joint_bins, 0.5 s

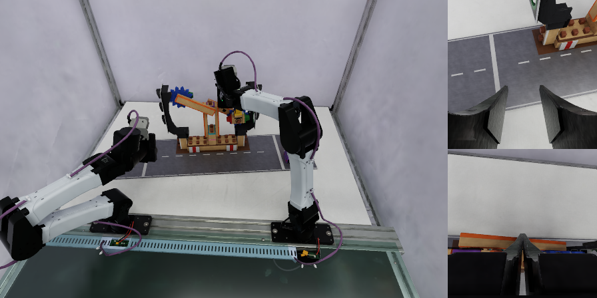R joints 38 106 90 -13 26 15, 457 -28 216, 89 15 -43, 15 -99 -3, 0. L joints -35 26 21 -18 -29 -11, 230 239 151, 94 -6 -34, -7 -100 0, 43. Camera -459 -83 819, 72 5 -69, 6 -100 -1

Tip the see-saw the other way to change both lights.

128 128 127 130 129 128 0 128 128 128 128 128 128 122
